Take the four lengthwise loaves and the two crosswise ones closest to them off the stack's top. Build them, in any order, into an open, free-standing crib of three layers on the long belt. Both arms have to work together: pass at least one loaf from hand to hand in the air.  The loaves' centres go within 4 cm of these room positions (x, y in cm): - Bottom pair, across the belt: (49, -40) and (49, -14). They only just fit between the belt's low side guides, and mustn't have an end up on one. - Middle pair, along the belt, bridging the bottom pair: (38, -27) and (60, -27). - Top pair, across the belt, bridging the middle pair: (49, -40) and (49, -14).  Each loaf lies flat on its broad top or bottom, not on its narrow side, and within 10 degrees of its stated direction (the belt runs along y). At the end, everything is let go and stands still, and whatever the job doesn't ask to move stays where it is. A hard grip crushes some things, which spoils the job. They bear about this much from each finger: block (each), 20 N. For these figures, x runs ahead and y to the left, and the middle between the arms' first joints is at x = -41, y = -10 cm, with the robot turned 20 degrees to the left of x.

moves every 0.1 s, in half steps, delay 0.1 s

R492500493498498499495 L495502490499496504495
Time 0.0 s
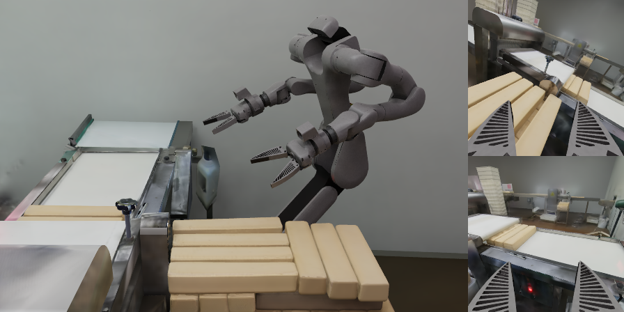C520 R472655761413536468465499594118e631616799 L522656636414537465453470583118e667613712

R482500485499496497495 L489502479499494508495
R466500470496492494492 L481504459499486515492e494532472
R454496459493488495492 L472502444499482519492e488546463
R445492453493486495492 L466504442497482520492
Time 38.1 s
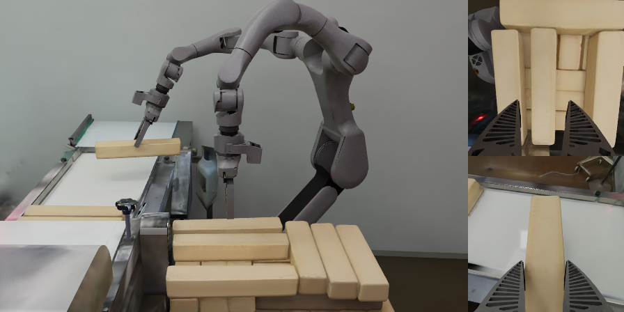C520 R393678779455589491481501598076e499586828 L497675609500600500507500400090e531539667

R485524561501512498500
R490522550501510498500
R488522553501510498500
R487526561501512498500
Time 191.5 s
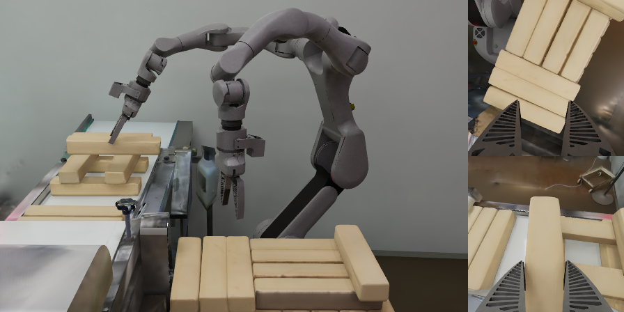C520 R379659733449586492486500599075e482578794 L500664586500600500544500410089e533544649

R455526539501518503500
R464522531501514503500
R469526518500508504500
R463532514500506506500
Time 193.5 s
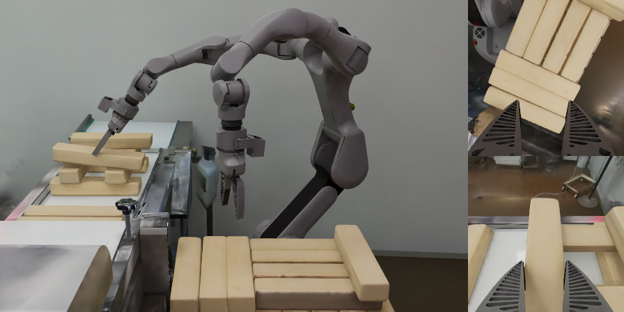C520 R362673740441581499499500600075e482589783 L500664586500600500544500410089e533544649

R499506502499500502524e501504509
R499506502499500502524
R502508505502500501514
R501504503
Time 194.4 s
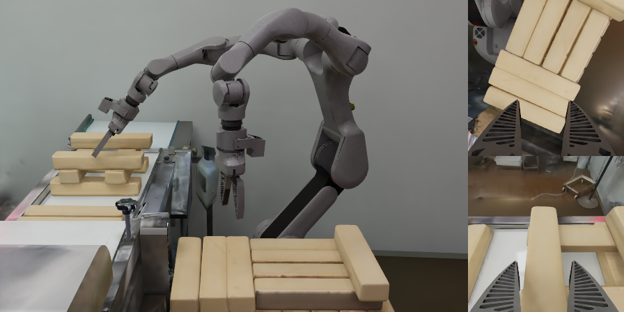C520 R362674740440580499499500600097e482590784 L500664586500600500544500410089e533544649

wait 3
R504492500
R511482500
R524448498
R537420497
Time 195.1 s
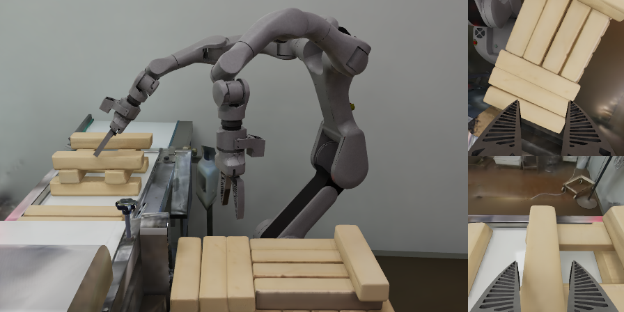C520 R364672741441581500499498600097e482588787 L500664586500600500544500410089e533544649

R554414499
R566420500
R558442499
R541462499
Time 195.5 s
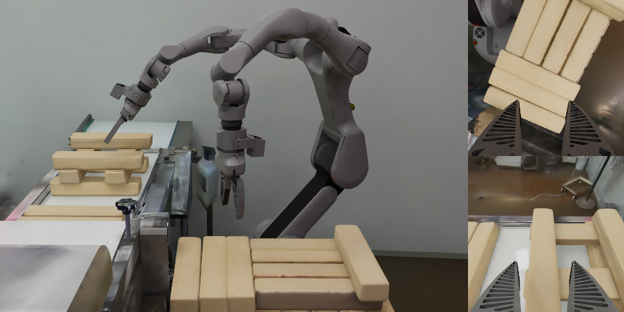C520 R375660741441581500499498600097e483581800 L500664586500600500544500410089e533544649

R530474499
R525478497
R519482496e504470517
R516484498e504466512
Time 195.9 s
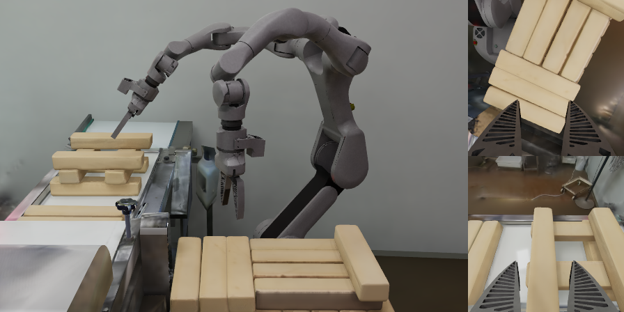C520 R383655742441581500499499600097e485578807 L500664586500600500544500410089e533544649

R508474490
R508482490
R509492499
R510494502e504470506
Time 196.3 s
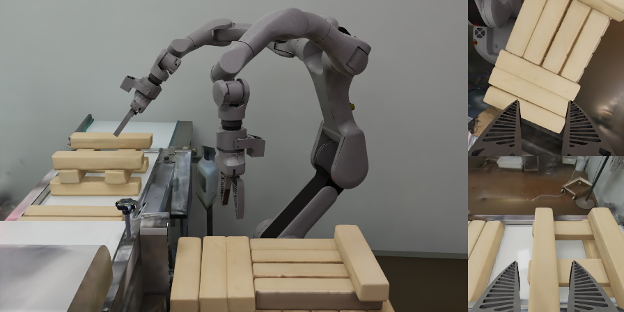C520 R385653741440580500499499600097e486574808 L500664586500600500544500410089e533544649

R511494500e504464506
R503474486
R502484488
R501496496
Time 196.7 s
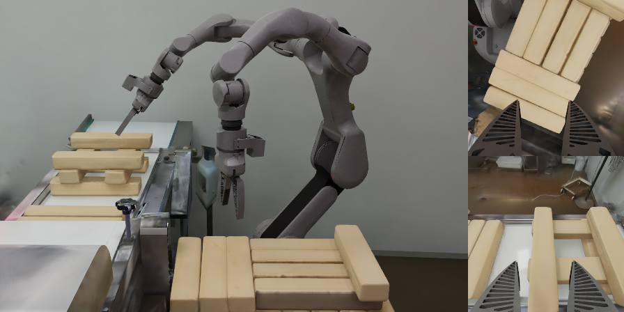C520 R387652741440580500499499600097e487570809 L500664586500600500544500410089e533544649

hold
hold
hold
hold
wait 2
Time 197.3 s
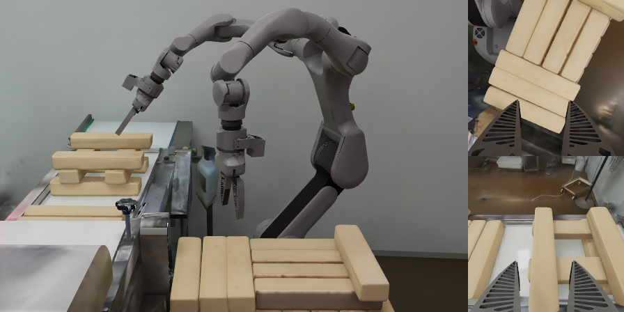C520 R387651741440580500499500600097e487570809 L500664586500600500544500410089e533544649

hold
hold
hold
hold
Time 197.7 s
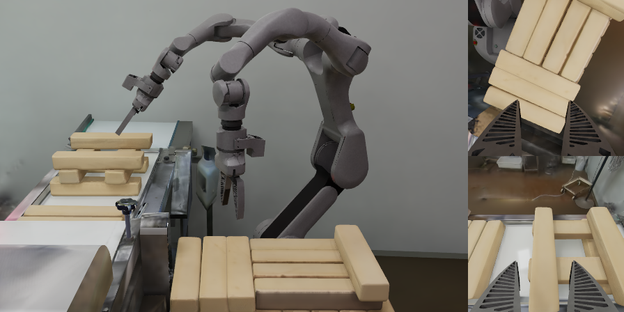C520 R387651741440580500499500600097e487570809 L500664586500600500544500410089e533544649

hold
hold
hold
hold
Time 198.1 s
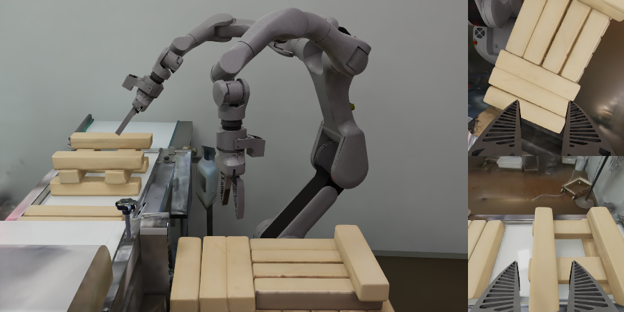C520 R387651741440580499499500600097e487570809 L500664586500600500544500410089e533544649

done
